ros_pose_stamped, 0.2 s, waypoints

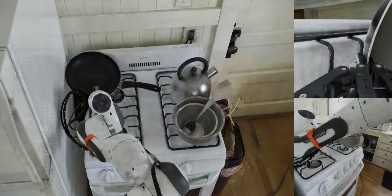R 905 90 48, 67 -7 -74, 71 -25 66, 5. Camera -37 252 1220, 57 -25 -78, -41 -91 0
pose: {position: {x: 0.9047, y: 0.0900, z: 0.0481}, orientation: {x: 0.746, y: 0.560, z: 0.264, w: 0.245}}
gripper: {position: 0.0050}

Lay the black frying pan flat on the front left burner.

pose: {position: {x: 0.8988, y: 0.0863, z: 0.0619}, orientation: {x: 0.732, y: 0.578, z: 0.239, w: 0.269}}
gripper: {position: 0.0004}
